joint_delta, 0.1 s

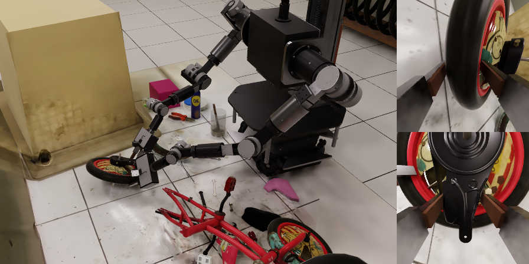R joints 140 -99 -118 -38 16 42 20, 714 -76 104, 65 28 -71, 15 -96 -25, 50. L joints -128 -103 144 -35 -23 20 -52, 757 57 104, 57 -50 -65, -6 -81 58, 48. Camera 952 1539 1373, -28 -78 -56, -94 34 0

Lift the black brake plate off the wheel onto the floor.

R498510482474508517516459 L500500500500500500500458
